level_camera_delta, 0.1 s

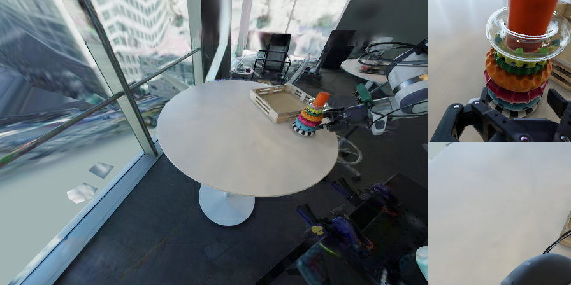R 477 409 528, -74 57 36, 46 2 89, 88. Camera 466, 1 72 69, 100 -2 0

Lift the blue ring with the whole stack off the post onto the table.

R499509502502497498500
